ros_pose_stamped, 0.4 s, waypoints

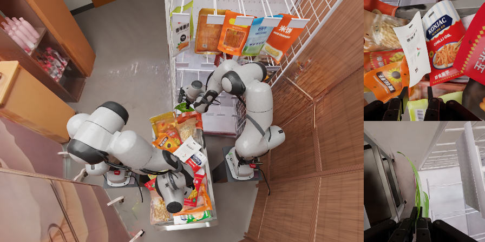R 462 -79 59, 15 13 -98, 96 -25 11, 4. L -73 25 176, 58 -4 -81, -79 -25 -55, 33. Camera -244 9 1275, 42 -3 -91, -5 -100 1
right_pose: {position: {x: 0.4623, y: -0.0792, z: 0.0593}, orientation: {x: -0.783, y: -0.614, z: -0.100, w: 0.007}}
right_gripper: {position: 0.0039}
left_pose: {position: {x: -0.0735, y: 0.0253, z: 0.1762}, orientation: {x: -0.750, y: 0.586, z: -0.253, w: 0.171}}
left_gripper: {position: 0.0331}

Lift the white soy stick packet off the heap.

right_pose: {position: {x: 0.4618, y: -0.0799, z: 0.0610}, orientation: {x: -0.783, y: -0.614, z: -0.100, w: 0.006}}
right_gripper: {position: 0.0000}
left_pose: {position: {x: -0.0687, y: 0.0325, z: 0.1709}, orientation: {x: -0.605, y: 0.710, z: -0.307, w: 0.190}}
left_gripper: {position: 0.0324}
